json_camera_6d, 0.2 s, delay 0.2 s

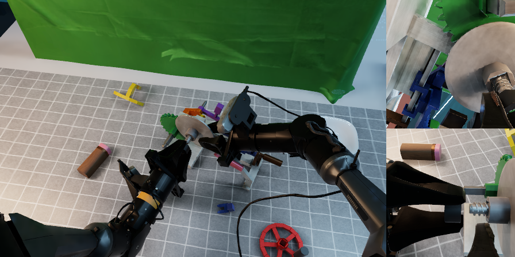R 36 15 628, -77 -2 64, 45 -73 52, 35. L -26 50 629, 48 -71 52, -37 -70 -62, 26. Camera 661, 0 -58 -82
{"right": {"position": [0.036, 0.015, 0.628], "rotation": [-0.452, -0.688, -0.568, 0.448, -0.726, 0.522], "gripper": 0.035}, "left": {"position": [-0.026, 0.050, 0.629], "rotation": [-0.800, -0.102, 0.591, -0.366, -0.698, -0.615], "gripper": 0.026}}

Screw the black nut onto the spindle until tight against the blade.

{"right": {"position": [0.038, 0.008, 0.630], "rotation": [-0.444, -0.691, -0.571, 0.471, -0.722, 0.507], "gripper": 0.034}, "left": {"position": [-0.026, 0.050, 0.629], "rotation": [-0.800, -0.102, 0.591, -0.365, -0.699, -0.615], "gripper": 0.019}}
